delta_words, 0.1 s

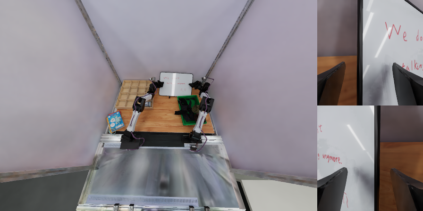R 406 834 804, -54 7 84, 69 61 39, 66. L 23 824 830, 46 -9 88, 74 -52 -44, 66. Camera 953, -1 86 51, 100 1 0

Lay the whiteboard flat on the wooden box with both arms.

R right 0 tipaway 0 close 4 L right 0 close 5
